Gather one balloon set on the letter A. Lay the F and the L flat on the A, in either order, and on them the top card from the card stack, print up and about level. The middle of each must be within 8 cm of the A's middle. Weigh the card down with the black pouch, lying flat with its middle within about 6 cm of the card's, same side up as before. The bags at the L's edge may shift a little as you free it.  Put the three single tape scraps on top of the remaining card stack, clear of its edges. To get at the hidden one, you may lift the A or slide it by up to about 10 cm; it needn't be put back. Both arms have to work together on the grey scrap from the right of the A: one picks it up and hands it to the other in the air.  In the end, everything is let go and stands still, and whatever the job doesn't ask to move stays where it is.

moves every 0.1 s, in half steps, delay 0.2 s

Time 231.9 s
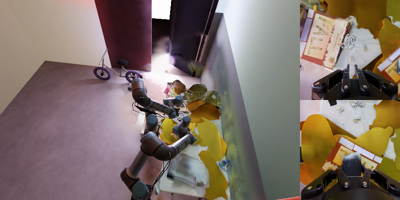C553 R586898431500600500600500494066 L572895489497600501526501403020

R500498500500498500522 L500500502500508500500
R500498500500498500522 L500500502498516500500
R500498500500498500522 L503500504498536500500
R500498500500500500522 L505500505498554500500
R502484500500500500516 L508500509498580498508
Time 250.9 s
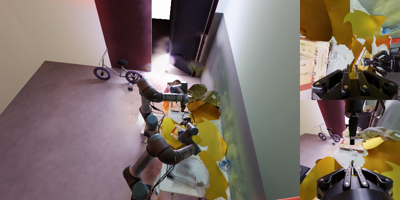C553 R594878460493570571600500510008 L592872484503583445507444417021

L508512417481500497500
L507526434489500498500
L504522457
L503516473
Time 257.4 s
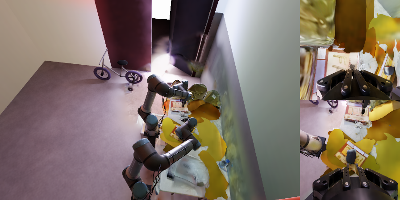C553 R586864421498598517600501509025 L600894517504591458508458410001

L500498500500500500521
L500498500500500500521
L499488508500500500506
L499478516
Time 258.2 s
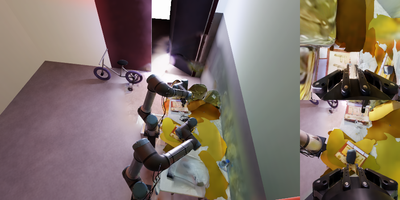C553 R586864421498598517600501509025 L599892518503591458508458409022

L376410520539500503500
L375414516539500503500
L397432512533500502500
L418448508525500502500
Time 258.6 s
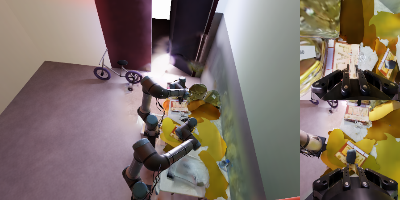C553 R586864421498598517600501509025 L588882521503595470508470405022

L448468505516500501500
L468480504510500500500
L484490501
L492496501
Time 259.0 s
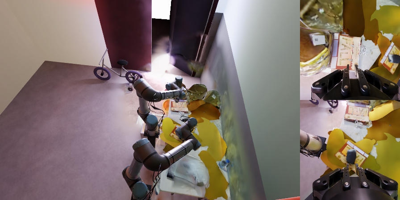C553 R586864421498598517600501509025 L577875523502598481508481402022

L496498501
hold
hold
hold
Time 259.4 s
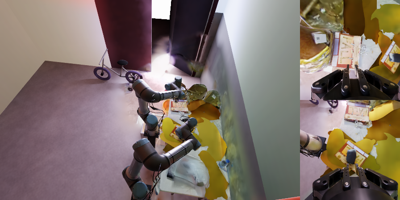C553 R586864421498598517600501509025 L576874523502598483508483402022

hold
hold
hold
hold
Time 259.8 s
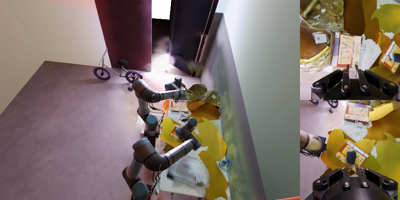C553 R586864421498598517600501509025 L576874523502599483508483402022

hold
hold
hold
hold
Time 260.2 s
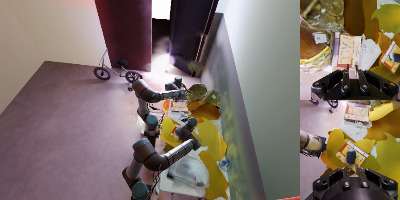C553 R586864421498598517600501509025 L576874523502599483508483402022

hold
hold
hold
hold
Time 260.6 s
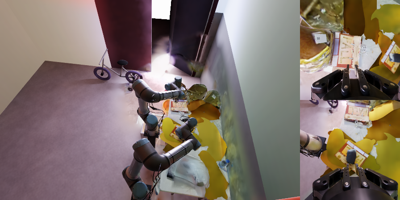C553 R586864421498598517600501509025 L576874523502599483508483402022

done
